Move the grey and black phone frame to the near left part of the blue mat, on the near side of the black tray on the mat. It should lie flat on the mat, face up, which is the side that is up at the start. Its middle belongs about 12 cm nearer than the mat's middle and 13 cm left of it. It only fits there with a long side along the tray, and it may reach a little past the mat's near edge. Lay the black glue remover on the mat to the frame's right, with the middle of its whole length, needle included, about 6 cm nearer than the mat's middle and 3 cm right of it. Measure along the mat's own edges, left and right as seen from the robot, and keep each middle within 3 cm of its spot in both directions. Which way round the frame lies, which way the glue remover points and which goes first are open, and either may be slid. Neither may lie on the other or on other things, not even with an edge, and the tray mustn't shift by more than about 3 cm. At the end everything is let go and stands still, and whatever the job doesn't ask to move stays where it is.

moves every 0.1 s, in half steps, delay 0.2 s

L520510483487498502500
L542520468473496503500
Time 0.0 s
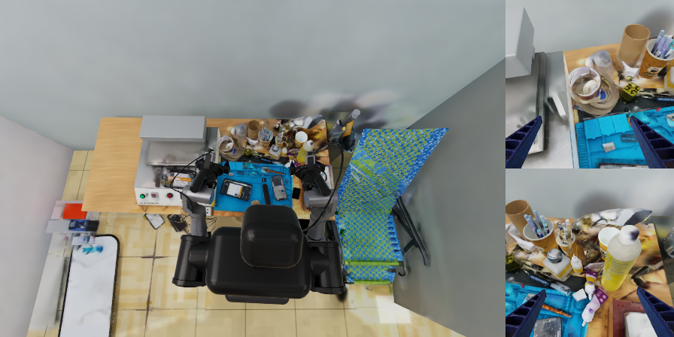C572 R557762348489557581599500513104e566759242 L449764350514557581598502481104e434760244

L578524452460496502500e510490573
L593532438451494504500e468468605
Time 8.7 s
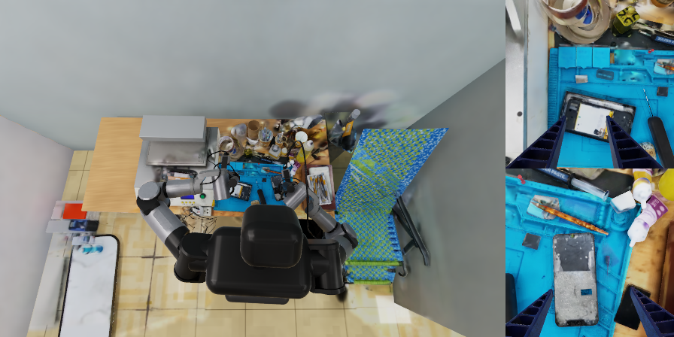C572 R538806320491589544598500521088e590750249 L460777332502589545600500496048e397705284

R493518483 L487492502
L505500497
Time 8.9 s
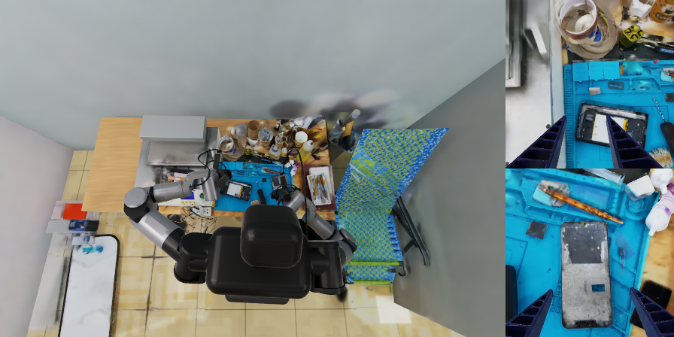C572 R535811316490588546597500522088e589751245 L453773335503586551600501493048e392701280

hold
hold
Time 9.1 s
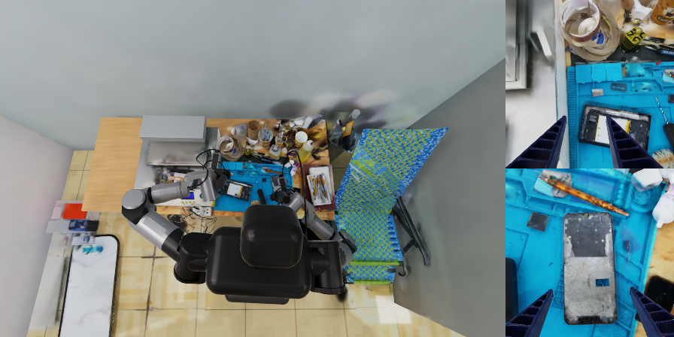C572 R535811316490588546597500522088e589751244 L454773335503586550600501493048e392700279

R497514500
R496528499
R497534495
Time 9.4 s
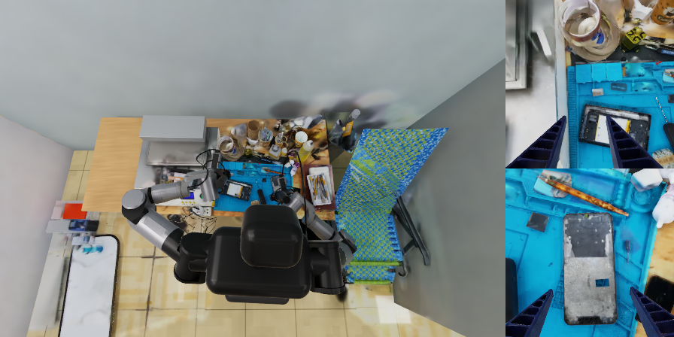C572 R535812317490588547598500522088e589751244 L454773335503586550600500493048e392700279

R500530494
R500522497
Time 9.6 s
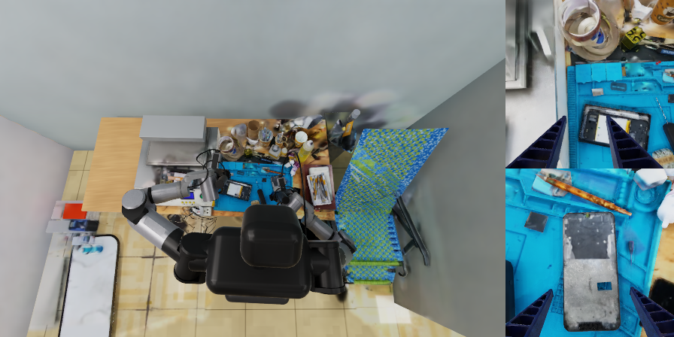C572 R534815317490588547598500522088e588752243 L454773335503586550600500493048e392700279

R500520497
R500512497
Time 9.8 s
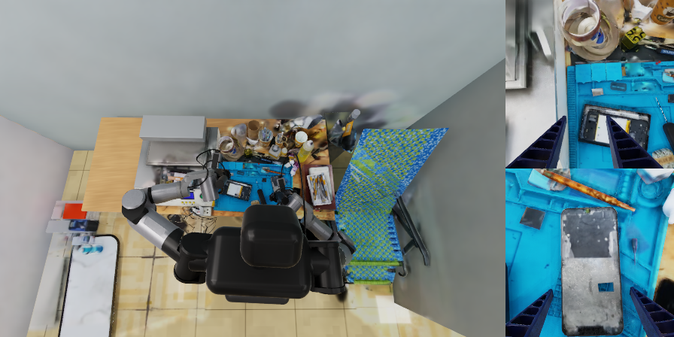C572 R534818317490588547598500522088e588752243 L454773335503586550600500493048e392700279

R501506496
R500500497497500500472
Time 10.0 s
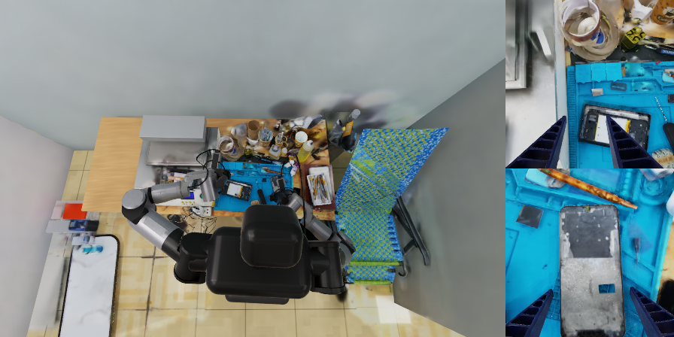C572 R534819317490588547598500522088e588752242 L454773335503586550600500493048e392700279

R500500497497500500472
R500500500500500500484
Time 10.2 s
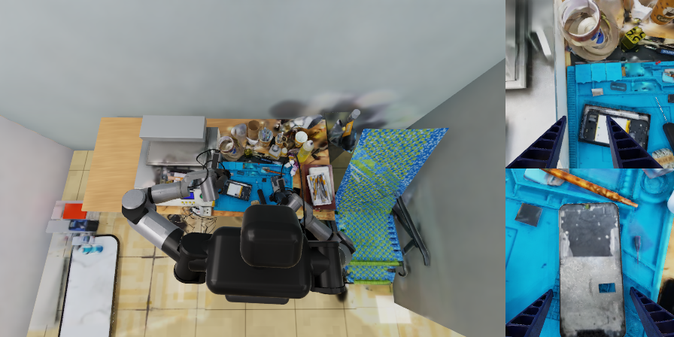C572 R534819316490588546598500522076e588752243 L454773335503586550600500493048e392700279

R500500500500500500490
R500500500500500500490
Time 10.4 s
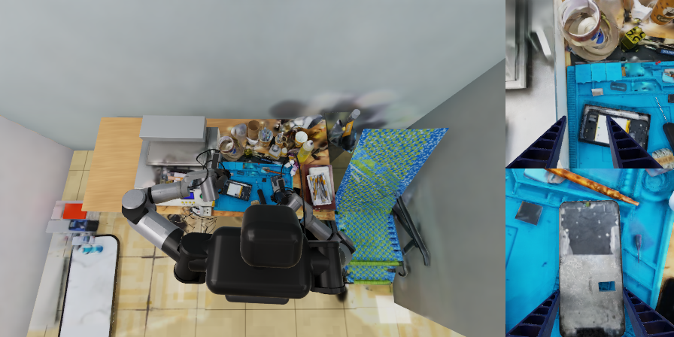C572 R534819316490588546598500522070e588752243 L454773335503586550600500493048e392700279

R500500500500500500490
R500488500
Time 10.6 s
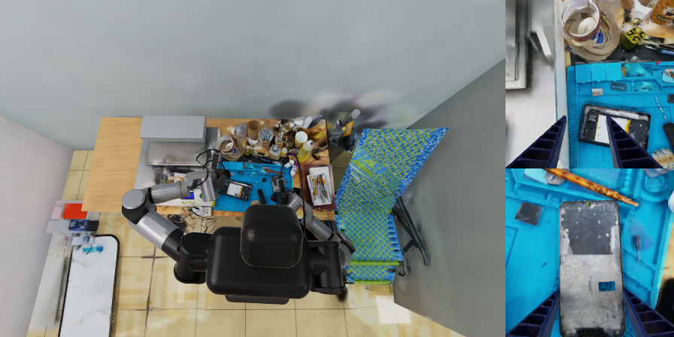C572 R534819316490588546598500522070e588752243 L454773335503586550600500493048e392700279

R500474500
R499448501
R499430504
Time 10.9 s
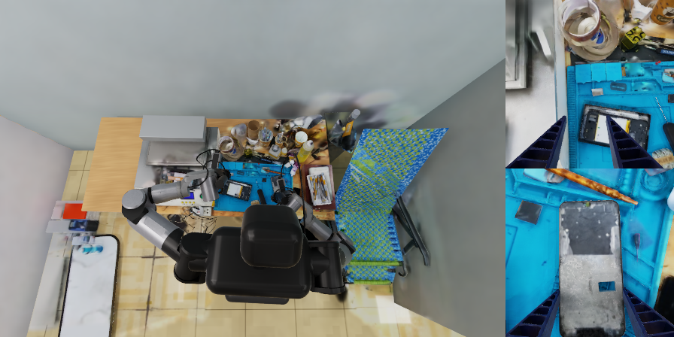C572 R534817316490588546598500522070e588752243 L454773335503586550600500493048e392700279

R497452506
R499482507
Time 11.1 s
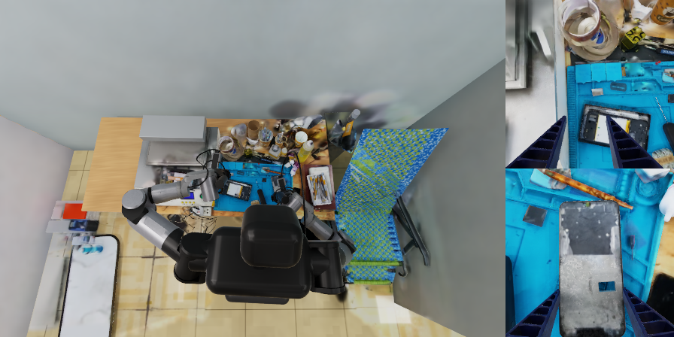C572 R534811315490589545598500522070e588751244 L454773335503586550600500493048e392700279

hold
hold
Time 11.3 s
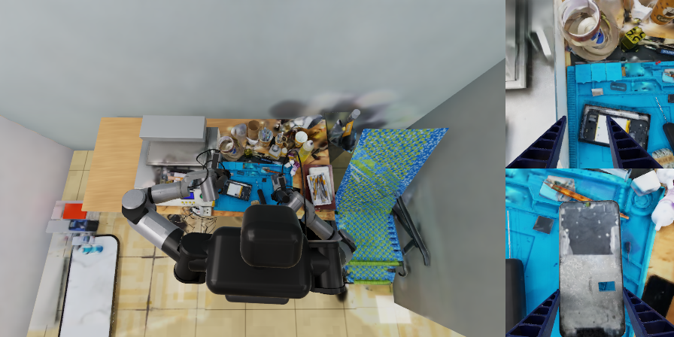C572 R534809316490588546598500522070e589751245 L454773335503586550600500493048e392700279

hold
R474498490500484500490
R444498482500470500490
R408498471500454500490
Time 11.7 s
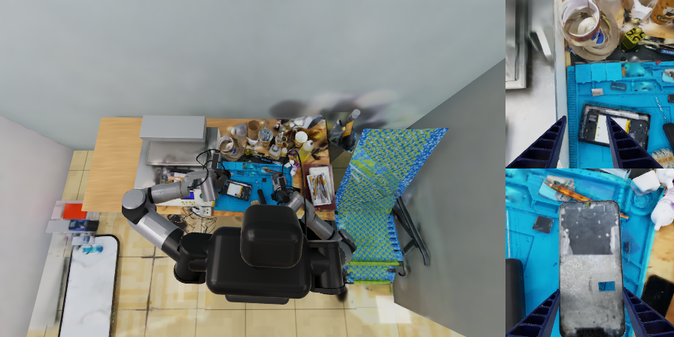C572 R533809316488588545597499526070e588751246 L454773335503586550600500493048e392700279

R389496465500442500490
R382498461499438501490
